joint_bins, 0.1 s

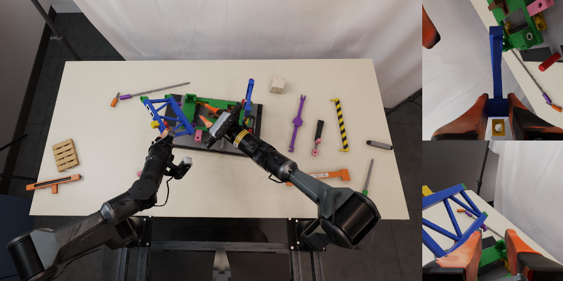R joints 43 91 -51 -14 -27 2, 339 39 273, 66 73 -18, 75 -63 20, 28. L joints -46 65 -34 74 43 20, 277 159 247, 89 -10 -46, -35 50 -79, 18. Camera 2 -3 980, 33 3 -94, 2 -100 -3

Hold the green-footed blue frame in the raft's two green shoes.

128 128 127 127 128 129 72 130 122 122 115 131 118 0
